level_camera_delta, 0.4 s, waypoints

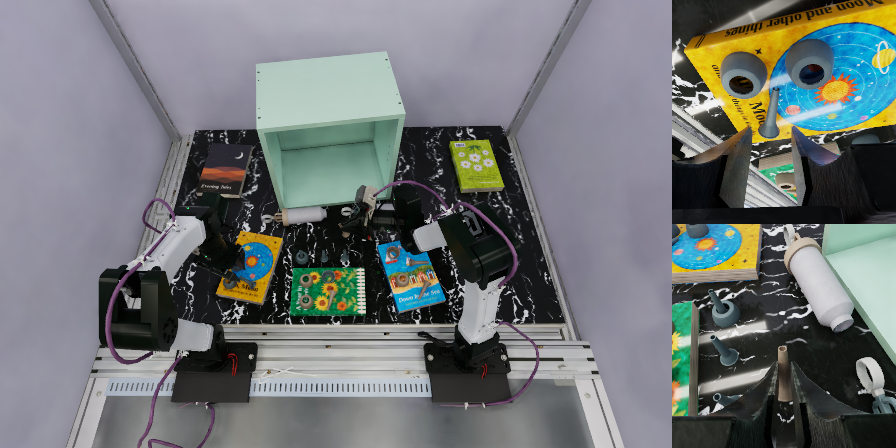R 3 877 508, -96 21 20, 21 5 98, 9. L -280 887 375, -3 100 1, 40 0 91, 32. Camera 957, -2 86 51, 100 2 0

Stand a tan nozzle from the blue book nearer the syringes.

R494501498505496504491 L502502498498498497499
